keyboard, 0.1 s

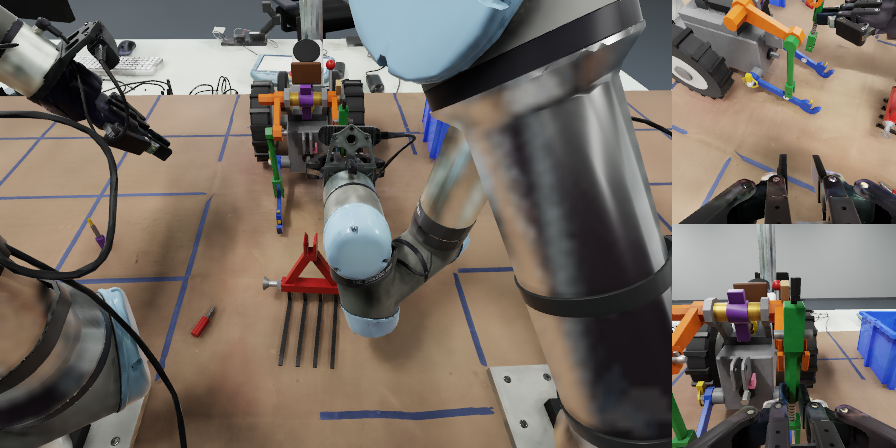R 17 401 593, -4 24 97, 100 0 4, 13. L -274 350 527, 56 79 24, 42 -3 -90, 24. Camera 562, 1 70 71, 100 -1 0

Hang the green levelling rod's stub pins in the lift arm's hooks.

R> f1 x13 L> x1
